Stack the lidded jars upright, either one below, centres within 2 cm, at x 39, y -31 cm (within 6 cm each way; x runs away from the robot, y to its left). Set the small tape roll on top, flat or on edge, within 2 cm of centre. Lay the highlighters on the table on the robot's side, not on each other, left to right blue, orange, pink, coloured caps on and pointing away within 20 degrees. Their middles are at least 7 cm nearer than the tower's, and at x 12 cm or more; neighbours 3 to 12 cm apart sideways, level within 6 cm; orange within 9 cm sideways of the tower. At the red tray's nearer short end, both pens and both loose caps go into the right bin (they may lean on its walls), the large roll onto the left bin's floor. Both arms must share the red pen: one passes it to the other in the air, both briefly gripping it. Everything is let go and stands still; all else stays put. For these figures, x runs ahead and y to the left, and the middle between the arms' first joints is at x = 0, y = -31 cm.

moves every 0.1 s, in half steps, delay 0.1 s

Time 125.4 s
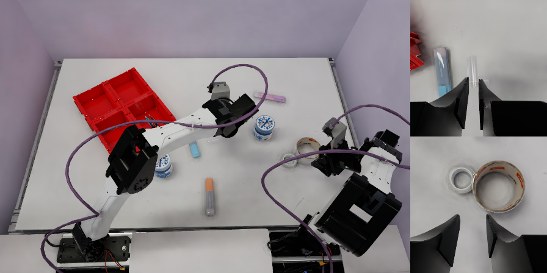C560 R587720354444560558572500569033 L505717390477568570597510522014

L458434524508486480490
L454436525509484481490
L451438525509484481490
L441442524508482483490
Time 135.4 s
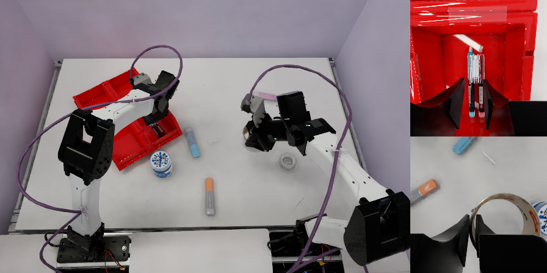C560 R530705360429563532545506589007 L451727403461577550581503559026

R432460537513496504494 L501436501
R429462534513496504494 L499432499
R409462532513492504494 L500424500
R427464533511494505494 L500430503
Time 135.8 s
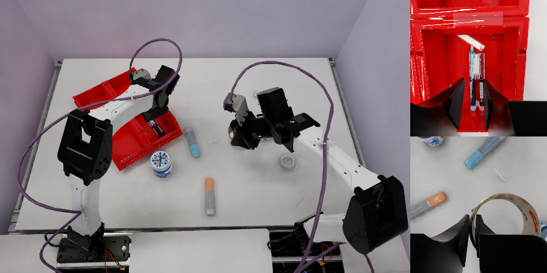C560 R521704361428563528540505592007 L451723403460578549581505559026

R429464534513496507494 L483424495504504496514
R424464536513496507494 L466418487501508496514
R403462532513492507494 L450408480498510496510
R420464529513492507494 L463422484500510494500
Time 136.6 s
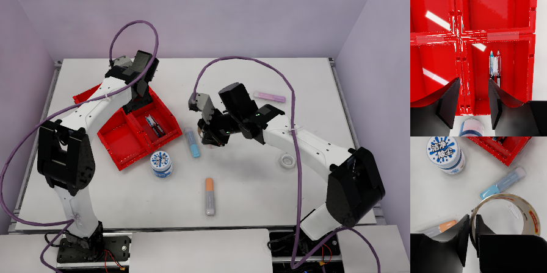C560 R497704361425564517527505596007 L439707399462578549583505556039

R417468526512492508494 L449480476498516493500
R416468527512492508494 L451486478500518492500
R402468528512490508494 L439492475498520490500
R420472523509492508494 L454488487503516491500
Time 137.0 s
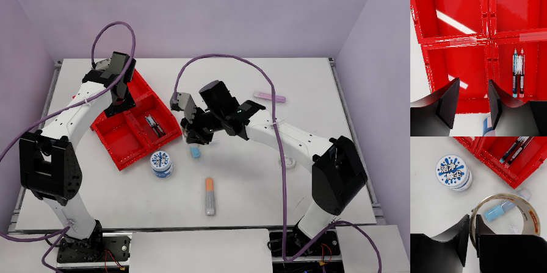C560 R487704362424564513521505598007 L429705394464581547585506553039

R423476520509492508494 L455486490504518493500
R420476520509492508494 L456490491505520491500
R403474521509490508494 L443498484501522490500
R418476516507492507494 L453494491503518491500
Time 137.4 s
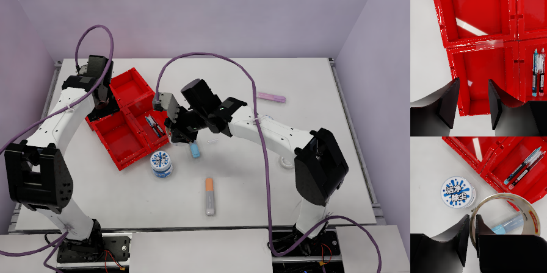C560 R476704362423563509515504599007 L419705390467582546587507549039

R423482514506492506494 L455492493505520491500
R425486514504490504494 L457496492505522491500
R410484516504488504494 L445502486505522491500
R428488512504490504494 L453496494507518493500
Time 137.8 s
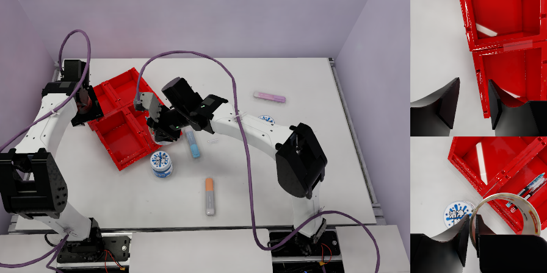C560 R462704363421562505508503600007 L406707385471585544589506545039

R428496503503488503494 L459494497507520493500
R426496502503486503494 L463494501507522493500
R410492508504484504494 L455498495507522493500
R429492504504486504494 L463496498508518494500
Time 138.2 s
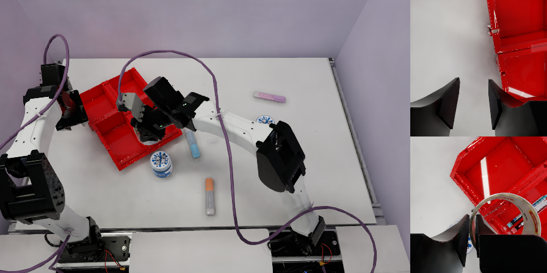C560 R453705364422562501504503600007 L398708382474586544591506542039

R441500499503484503494 L479494502508518494500
R452500498503486503494 L496488510510518496500
R448494505504486504494 L495488511510516496500
R451496503504486504494 L490488510510512496500
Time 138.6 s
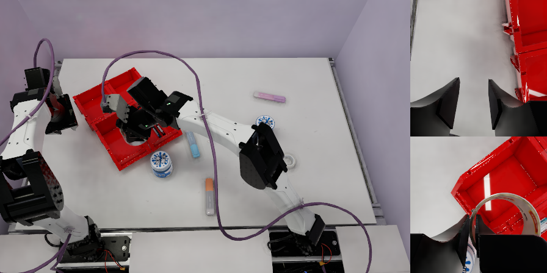C560 R441707364421562497499503600007 L390709379477587543592506538039

R460498498503486503494 L493488510510510496500
R474496498503488503494 L500488514510508496500
R480494498503490503494 L507488515511508494500
R482492499504492504494 L509488517511508494500
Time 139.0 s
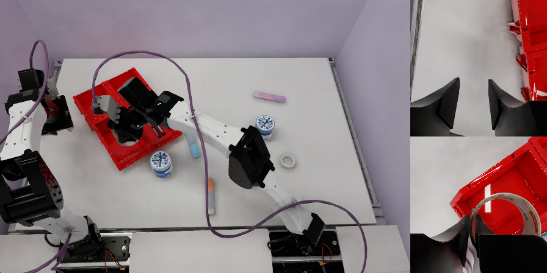C560 R436709364422562494495504600007 L388709378477587543593506537039

R476492502506492506494 L509488517511506494500
R475494501506490506494 L509488517510506496500
R475496501506490506494 L509488517510506496500
R477498501504490504494 L507488515510506496500
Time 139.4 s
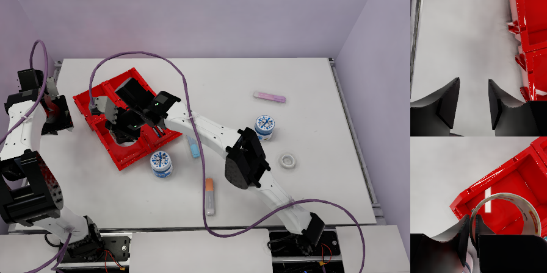C560 R433710364422562493494503600007 L388709379479587544593505536039

R486494500504492504494 L505488513508504497500
R489490500504492504494 L502490510507502498500
R493488499504494504494 L500492506
R492484500503494506494 L500496503
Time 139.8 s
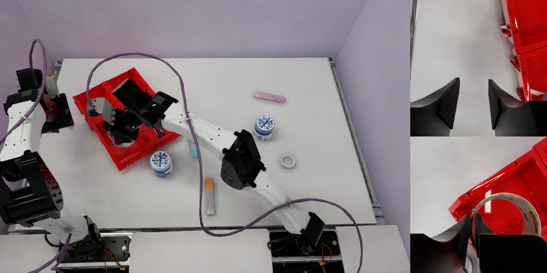C560 R432712364422562492492504600007 L389708380481586547594502534039

R490484502504494507494
R490484502504494507494
R492488503503494506494
R493490502504496504494
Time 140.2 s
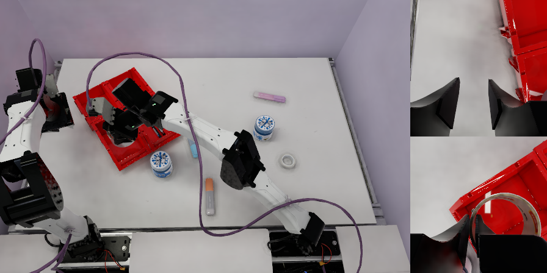C560 R432711364422562491491503600007 L389708381481586548594502533039

R496494502
R503504500
R503504500
R503504500
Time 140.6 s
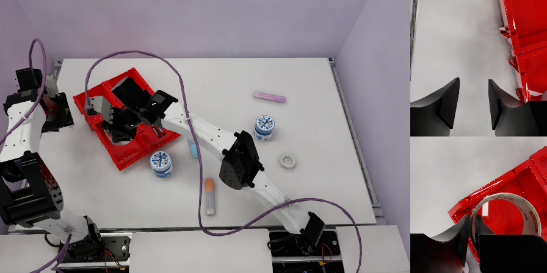C560 R431709364421560491489501599007 L389708381481586548594502533039

R503504500
R503504500
hold
hold
R500494500
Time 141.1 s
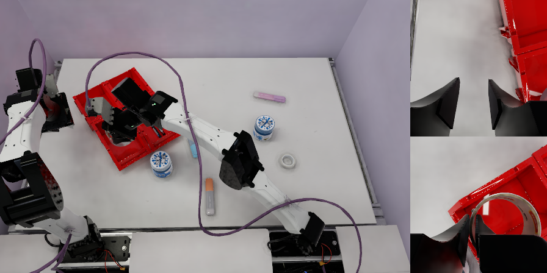C560 R431711364421561490489502599007 L389708381481586548594502533039

R499492501
R499492501
R500514500
R500536497
R501558496
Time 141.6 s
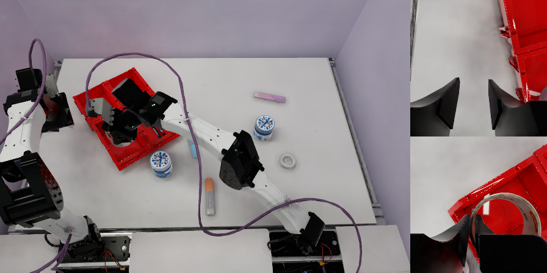C560 R432714364422562490489503599007 L389708381481586548594502533039

R493540502506500508494
R482508507510502515494
R480476509510502518494
R482470507507502515494
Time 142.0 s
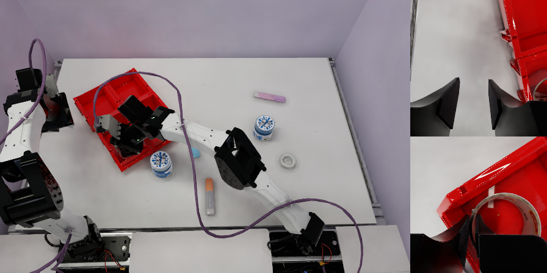C560 R434730362426566487489506599007 L389708381481586548594502533039

R486478506506502511494
R487486505504502510494
R492492503503502508494
R494496500502502507494
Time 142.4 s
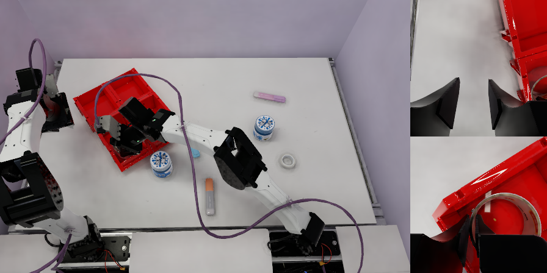C560 R432731363423563489488503599008 L389708381481586548594502533039

R499500499
R501506499
R504506498
R504502498
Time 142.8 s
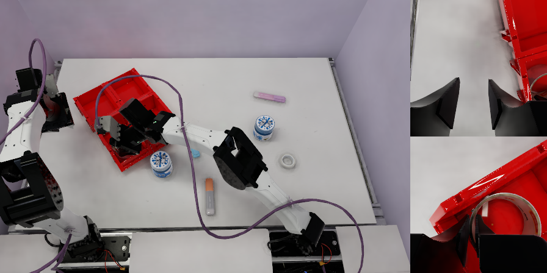C560 R431731364421560490487500599007 L389708381481586548594502533039

R503498500
hold
hold
hold
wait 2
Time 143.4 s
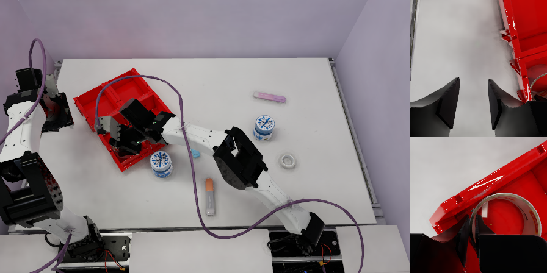C560 R430731364420560490487500599007 L389708381481586548594502533039

hold
hold
R497498503
R496498504
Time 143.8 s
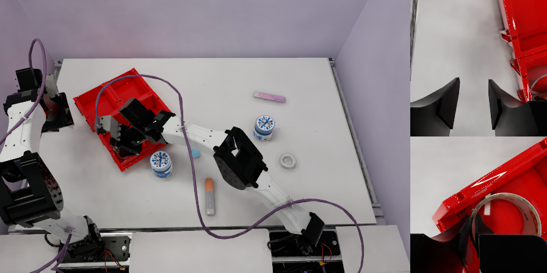C560 R431731363422561489488503599007 L389708381481586548594502533039

R496498504
R496498504
R496500502
R496500502
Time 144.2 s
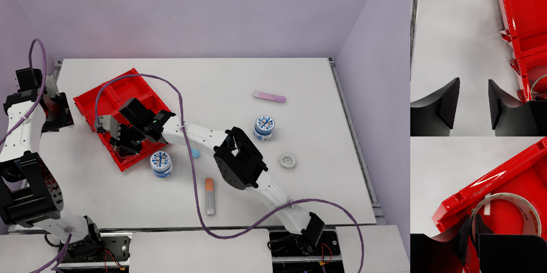C560 R431730363421561490489502599007 L389708381481586548594502533039

hold
R496500502503500503514
R497502500503500503508
R497502500501500501507
R500504500
R503508497
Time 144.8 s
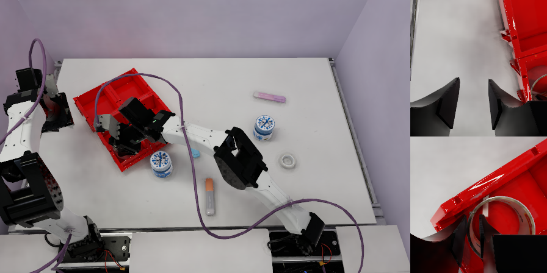C560 R430729364420560491489501599015 L389708381481586548594502533039

R503508497
R503508497
R501494499
R500478500
R501448501
R501420501
R503404500
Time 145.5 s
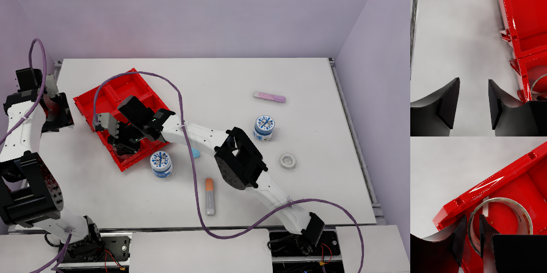C560 R430728364420560491489501599015 L389708381481586548594502533039

R510408496
R517442491494500492500
R547478500491502486500
R575506511490504482500
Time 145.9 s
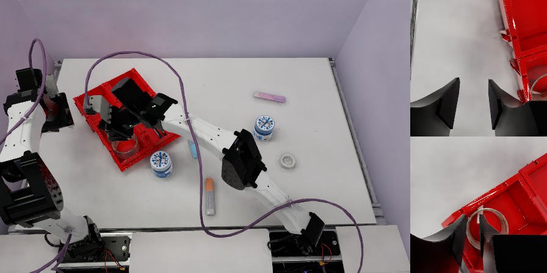C560 R428708366417555493490497599015 L389708381481586548594502533039

R598512525490506479539 L517498500499506501500
R608480537494508486539 L534496499499512501500
R609434554503510497528 L550492500499516501500
R579418545507506504500 L542492499500514500500
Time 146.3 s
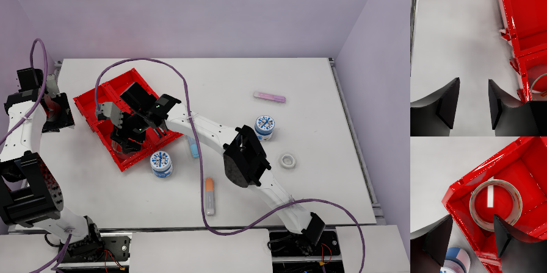C560 R439718366425566491493506600053 L391708381482586548595502532039

R574424535507504504500 L552490497500520500500
R577446529506502503500 L561492497499524501500
R594470526501502496500 L578494497499530501500
R577470524 L569496497499528501500
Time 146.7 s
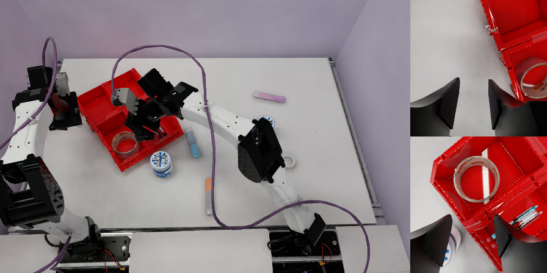C560 R448712373425566496498504600054 L397707381485586549597503526039

R580458538504504501500 L565500496499526501500
R586458535504504501500 L565502493497528500500
R597464529501504499500 L579506493496532502500
R577460524 L569506491496528499500
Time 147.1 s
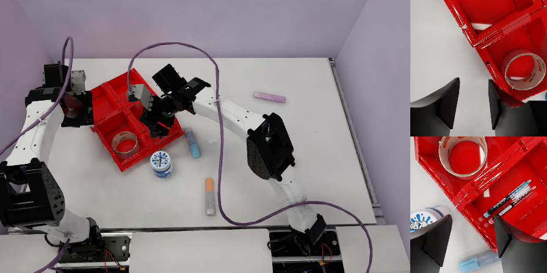C560 R461713378428569499503505600054 L409705382491586551599504510039

R580462526501502501500 L569506494496528499500
R584470522500502500500 L568506496496528499500
R597478523500502497500 L579506498497532500500
R581474517 L569504500499528499500
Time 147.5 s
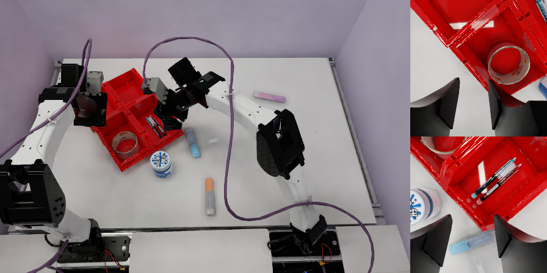C560 R470713383428570502507504600054 L417706382496587550600505499039

R583472521501502499500 L569506503499528499500
R584474519499502499500 L569506506496528499500
R597478520497502497500 L582508507496532499500
R578476511 L572508508496528499500
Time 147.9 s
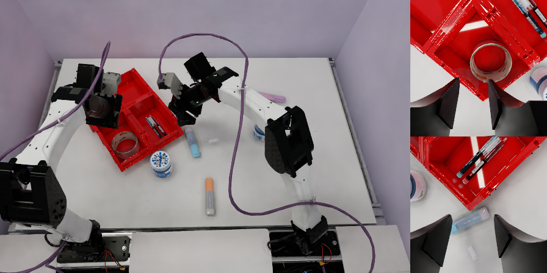C560 R482714389431572505512504599054 L430706382503587549598506484039

R585478515499502499500 L571508507497530497500
R585480512500502497500 L571506507497530497500
R594482515498502496500 L585506507497534497500
R574478507 L575506505497530497500
